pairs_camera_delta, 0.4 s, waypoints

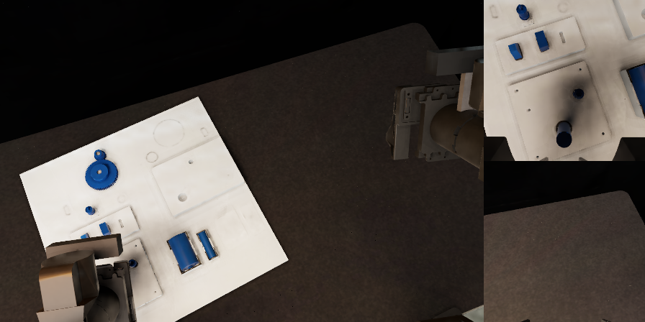R 262 -38 619, -10 -36 93, 99 -11 6, 73. L -198 239 652, -7 -5 100, 99 -13 6, 32. Camera 756, 1 -37 -93

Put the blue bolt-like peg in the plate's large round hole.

R: position x=+1 y=-1 z=+0 rotation rx=+0.2 ry=-0.1 rz=-0.7 | L: position x=+0 y=-25 z=-40 rotation rx=+7.9 ry=-1.2 rz=+0.6 grip=-1
